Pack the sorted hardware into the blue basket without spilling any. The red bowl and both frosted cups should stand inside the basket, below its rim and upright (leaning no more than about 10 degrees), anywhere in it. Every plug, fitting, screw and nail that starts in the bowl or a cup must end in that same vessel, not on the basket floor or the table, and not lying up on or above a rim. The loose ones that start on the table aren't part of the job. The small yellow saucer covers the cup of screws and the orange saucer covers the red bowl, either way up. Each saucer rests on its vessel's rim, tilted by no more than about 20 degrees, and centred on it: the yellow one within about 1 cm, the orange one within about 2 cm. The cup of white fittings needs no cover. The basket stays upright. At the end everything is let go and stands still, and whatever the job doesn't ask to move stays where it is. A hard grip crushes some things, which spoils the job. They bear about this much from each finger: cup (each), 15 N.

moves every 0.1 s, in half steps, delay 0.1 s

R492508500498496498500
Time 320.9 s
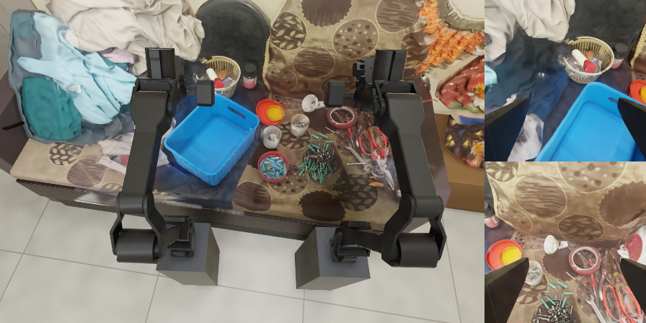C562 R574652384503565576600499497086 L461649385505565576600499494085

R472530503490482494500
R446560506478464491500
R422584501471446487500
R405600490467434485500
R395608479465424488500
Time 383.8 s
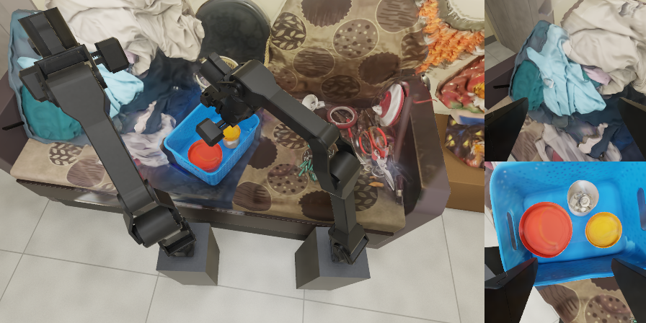C562 R488670364474595518570506571069 L411615371457552574586500551085

hold
hold
hold
hold
hold
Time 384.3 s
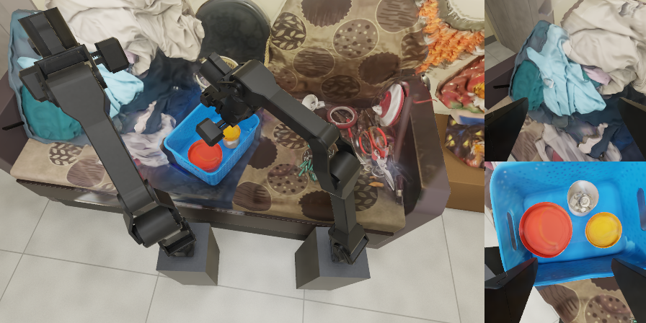C562 R488670364474595518570506571069 L411615371457552574586500551085

hold
hold
hold
hold
hold
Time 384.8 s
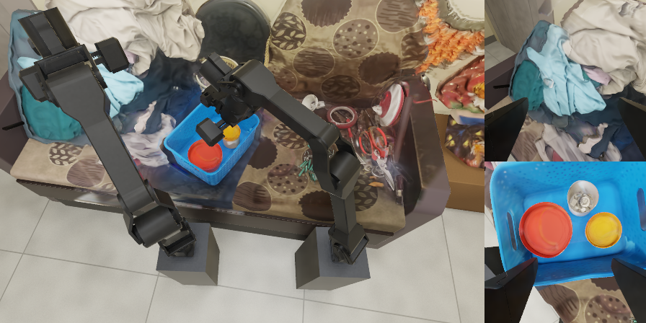C562 R488670364474595518570506571069 L411615371457552574586500551085

done
